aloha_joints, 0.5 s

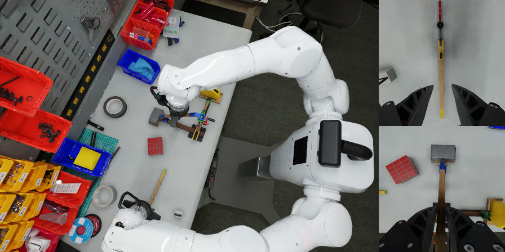R joints 46 -87 -55 -61 -133 54 -73, 510 -67 188, 5 -2 -100, -13 -99 1, 11. L joints -24 -63 57 -41 126 16 80, 556 307 79, -1 -12 -99, 98 -20 2, 28. Camera 406 179 966, 6 -26 -96, -98 -22 0
[-0.421, -1.094, 1.001, -0.713, 2.206, 0.280, 1.389, 0.37, 0.797, -1.514, -0.958, -1.066, -2.325, 0.939, -1.273, 0.14]

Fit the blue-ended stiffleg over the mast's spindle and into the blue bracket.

[-0.421, -1.094, 1.001, -0.713, 2.206, 0.280, 1.389, 0.36, 0.764, -1.485, -0.910, -1.081, -2.390, 0.906, -1.269, 0.00]
